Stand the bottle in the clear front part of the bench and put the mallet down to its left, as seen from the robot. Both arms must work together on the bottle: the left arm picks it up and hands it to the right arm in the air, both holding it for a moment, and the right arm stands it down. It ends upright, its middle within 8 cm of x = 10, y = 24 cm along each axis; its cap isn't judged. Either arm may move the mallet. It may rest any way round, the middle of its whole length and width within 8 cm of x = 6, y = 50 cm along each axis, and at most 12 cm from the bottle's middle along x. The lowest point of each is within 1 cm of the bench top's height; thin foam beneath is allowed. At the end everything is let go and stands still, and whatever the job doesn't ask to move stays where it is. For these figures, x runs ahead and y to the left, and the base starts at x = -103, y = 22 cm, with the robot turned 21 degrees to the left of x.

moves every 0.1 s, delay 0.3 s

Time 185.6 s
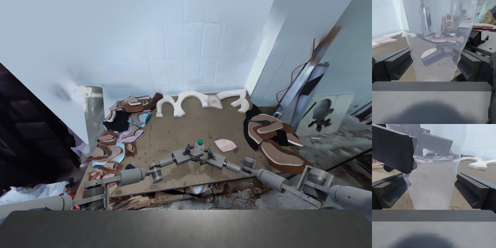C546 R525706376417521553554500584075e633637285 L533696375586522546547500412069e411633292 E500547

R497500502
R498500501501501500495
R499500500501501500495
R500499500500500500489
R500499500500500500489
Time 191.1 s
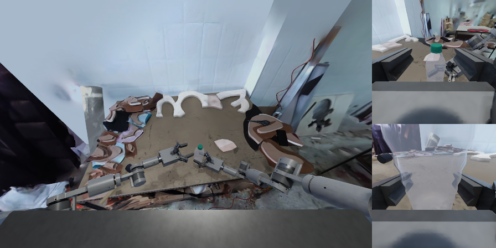C546 R525722376418522553555500584069e606635296 L514676365587521546546501411072e381637280 E500547

R499506500 L500498500
R500507500
R499503500501500500514 L499497500
R500502500501500500506
R500501500500500500505 L500497500
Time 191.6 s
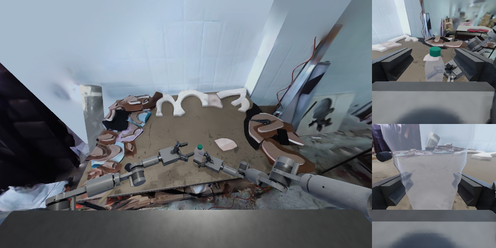C546 R518724372417522552554500584069e598637293 L508675360586521546547500412072e374639274 E500547

L500497500
hold
hold
hold
hold
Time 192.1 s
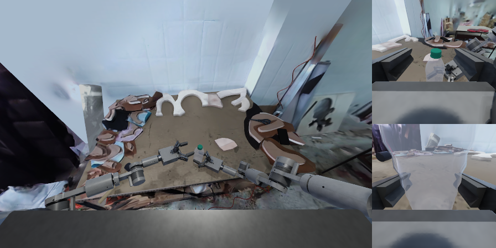C546 R517723372417521552553500585073e598637293 L508674360586521546547500412072e374639274 E500547

R505500497
R510499493
R512498492
R515500492e538508479
R515500492
R512501493
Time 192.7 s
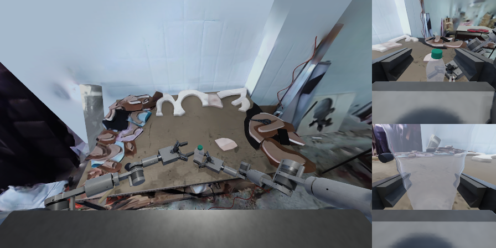C546 R518722371417520552553500585073e604638290 L508674360586521546547500412072e374639274 E500547

R511498493
R511496493
R512496493
R510497494
R514488492
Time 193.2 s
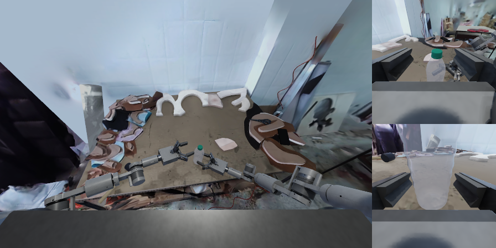C546 R525720367417520552553499585073e619640282 L508674360586521546547500412072e374639274 E500547

R518476489
R517468489
R517466490
R520461488
R525458486
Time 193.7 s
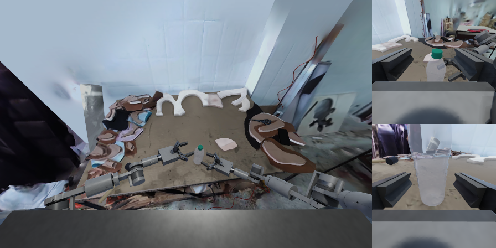C546 R531713364417520552553500585073e633639275 L508674360586521546547500412072e374639274 E500547

R514475491
R506497497
hold
hold
hold
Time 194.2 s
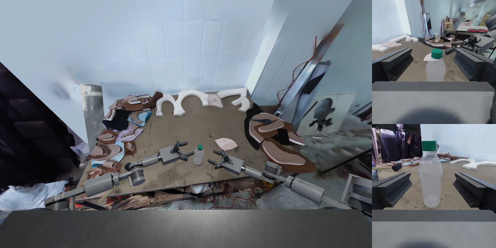C546 R541694358417521553554499584073e656631268 L508674360586521546547500412072e374639274 E500547

L490508501498499502500e494500499
L463528503494496506500e478497493
L426551503488492511500e458493485
L393566497483490516500e441485479
L367571488481488521500e430476475
L353564475479486522500e427466471
L346551464480487524500e427456471
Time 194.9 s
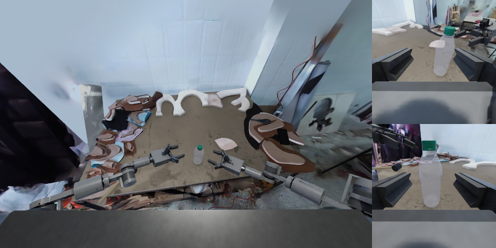C546 R541694358418521553554499584073e656631268 L486688361579537549555495416072e361635269 E500547

L351535457480488524500e433449475
L366518455483490522500e443447481
L387506458486491519500e455450485
L418498466490494515500e469461491
L451497479494497510500e482476496
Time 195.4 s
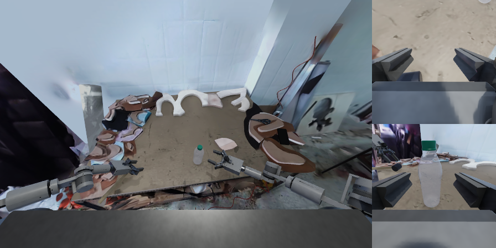C546 R541694358418521553554499584073e656631268 L409715344542580542576494435072e326616256 E500547

L482499493498499504500e494491499
L497500499
hold
hold
hold
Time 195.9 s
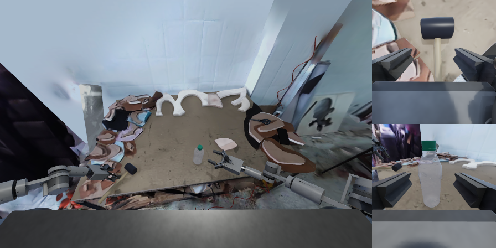C546 R541694358418521553554499584073e656631268 L378714332523592533581501442072e313601252 E500547

L503506500500499499488
L505512499500498499488
L506513499500498500491
L504508500
L505508500500499500491
L505512501500499500491
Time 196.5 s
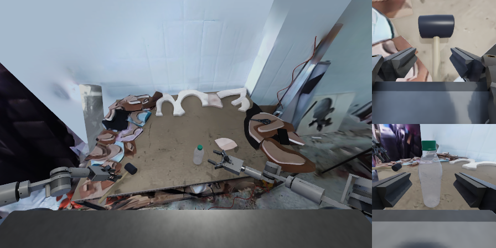C546 R541694358418521553554499584073e656631268 L380717331523592533582500443059e314603251 E500547

L506514501500499499492
L503509501
L503508502
L503511504
L504512504
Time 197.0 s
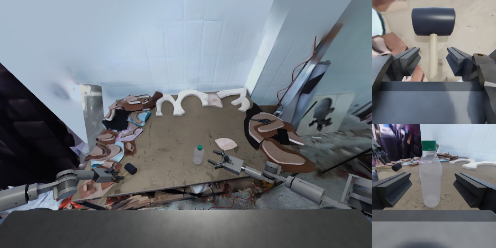C546 R541694358418521553554499584073e656631268 L382723331522592533584500445049e318608250 E500547

L504512505
L504513505
L504512506
L504511506
L504512506
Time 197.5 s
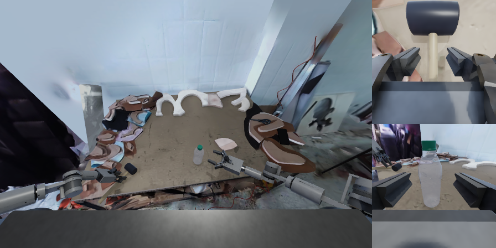C546 R541694358418521553554499584073e656631268 L383729333522592533584500445049e321612252 E500547

L503509505
L504505506
L505504507
L503502504500500500460
L501500501500500500460
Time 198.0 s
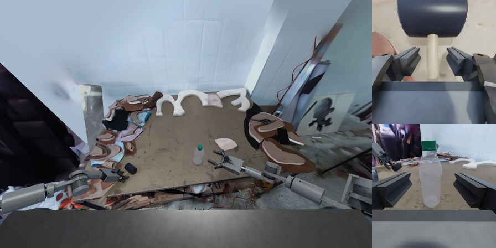C546 R541694358418521553554499584073e656631268 L385734336522592533584500445049e325616254 E500547

L500500500500500500462
L500501500500500500481
L500501500500500500480
L501500500500500500480
L500495500
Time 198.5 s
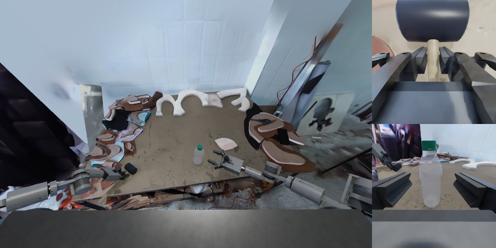C546 R541694358418521553554499584073e656631268 L386735338522591534584500445020e326617256 E500547

L500490500
L501482500
L500474501
L499464501
L499457500
L499455500
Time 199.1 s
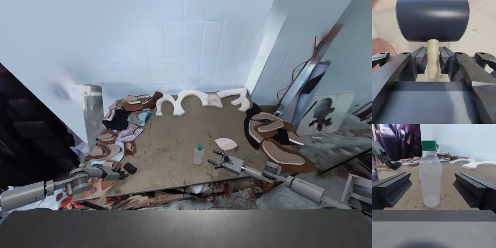C546 R541694358418521553554499584073e656631268 L387729337522592533584499445020e323614255 E500547

L498456500
L498461500
L499465500
L500481501
L500496501
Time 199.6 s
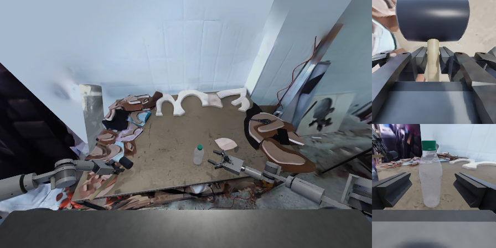C546 R541694358418521553554499584073e656631268 L387706337522592533584499445020e316605256 E500547

hold
hold
hold
L502503502e503504501
L510512507499501500490e510514507
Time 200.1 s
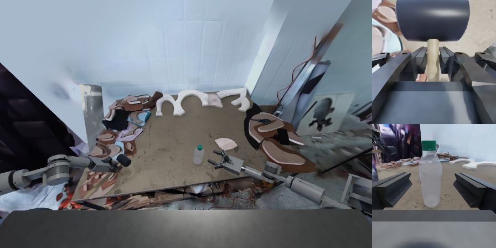C546 R541694358418521553554499584073e656631268 L386699337522592533584500445020e313601257 E500547

L522524513499503499490e520525516
L536532520498504498490e530533523
L550535526498506498490e540538534
L565534531498509497490e550538542
L576530534498512497490e559534549
L587521538499513498490e566527554
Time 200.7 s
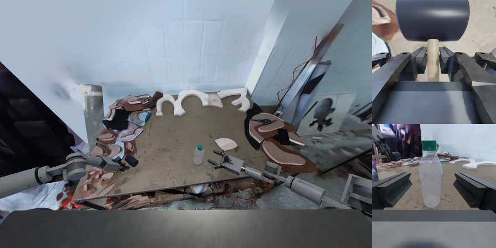C546 R541695358418521553554499584073e656631268 L397711343524593529581497441020e324612266 E500547

L591512538501514499490e571517556
L591501537502515499490e571506554
L586494533502515500490e569498549
L577486531503514500490e563491543
L562484525504512501490e552488533
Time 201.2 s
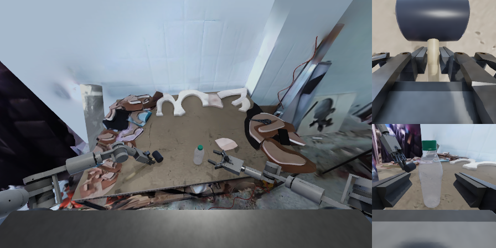C546 R541695358418521553554499584073e656631268 L438724362532592520564494423020e356626292 E500547

L545485519503508501490e539489523
L525491511502505501490e523492513
L510497504e509497505
L502500501
L501500500
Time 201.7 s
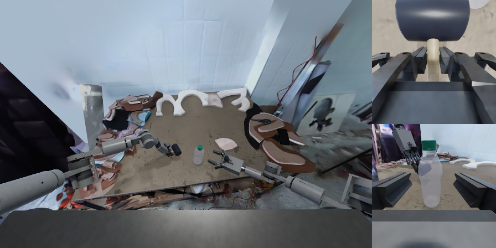C546 R541695358418521553554499584073e656631268 L470719375535592518546500411020e383622311 E500547

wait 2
L500506500
L500512500
L500514500
L501512500
L501512499
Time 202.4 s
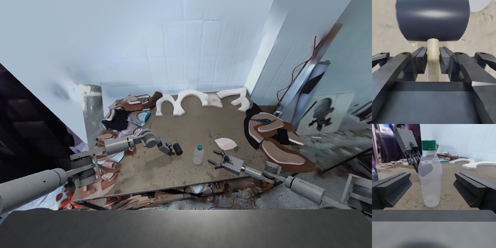C546 R541695358418521553554499584073e656631268 L472720376535592518545500411020e386622312 E500547

L500514499
L500514500
L501513500
L501511499
L501511499
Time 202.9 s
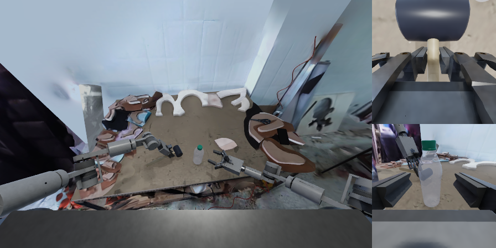C546 R541695358418521553554499584073e656631268 L471727376535592518545500411020e389623310 E500547

L501510500
L501508500
L501508500
L501508499
L501505499500499500530
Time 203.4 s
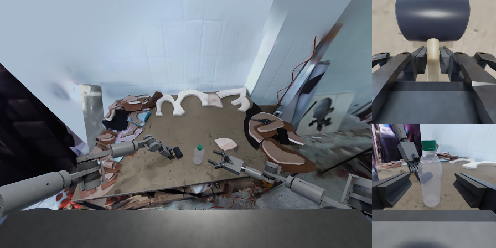C546 R541695358418521553554499584073e656631268 L471733376535592518545500411020e392623310 E500547

L500501500500499500530
L501500499500500500527
L500501499500500500509
hold
hold
